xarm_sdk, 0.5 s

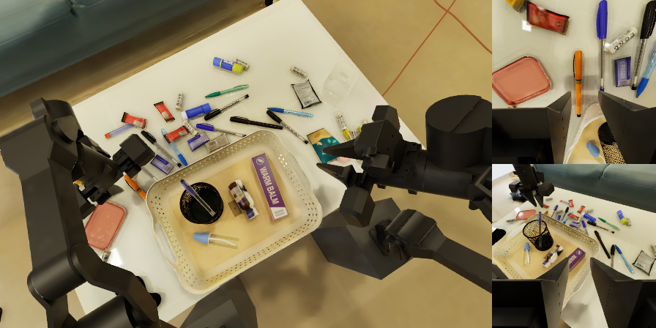R 214 -122 222, 62 47 -62, 56 -83 -7, 26. L 402 233 80, -5 -3 -100, 25 -97 1, 33. Camera 178 60 651, 22 -13 -97, -50 -86 0
right.set_servo_cartesian([214.0, -122.4, 222.3, -173.5, -51.3, 28.9])
right.set_gripper_position(258)
left.set_servo_cartesian([401.8, 232.7, 79.7, 179.2, 3.2, 14.6])
left.set_gripper_position(323)

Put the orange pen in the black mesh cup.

right.set_servo_cartesian([213.9, -122.4, 222.2, -173.6, -51.3, 29.0])
left.set_servo_cartesian([405.1, 234.3, 56.6, 181.0, 6.4, 15.8])
left.set_gripper_position(324)
